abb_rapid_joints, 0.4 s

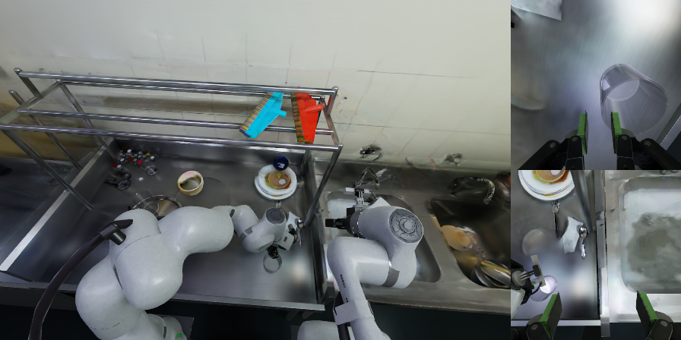R joints -2 -63 -7 -160 -3 125 -6, 348 -351 398, 48 1 -88, 1 -100 0, 87. L joints -36 15 -13 -130 9 146 14, 355 -106 98, 5 -1 -100, -93 -35 -4, 30. Camera -40 -49 1096, 67 3 -74, 6 -100 2
T_ROB_R: MoveAbsJ [-2.5,-63.2,-6.7,-160.4,-2.8,125.2,-5.5], vmax, fine, tool0;
T_ROB_R: g_MoveTo 87.4;
T_ROB_L: MoveAbsJ [-35.9,14.7,-13.3,-130.4,9.1,145.9,13.8], vmax, fine, tool0;
T_ROB_L: g_MoveTo 30.2;

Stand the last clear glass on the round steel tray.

T_ROB_R: g_MoveTo 87.6;
T_ROB_L: MoveAbsJ [-37.2,20.4,-11.8,-130.4,12.0,151.4,11.2], vmax, fine, tool0;
T_ROB_L: g_MoveTo 30.0;
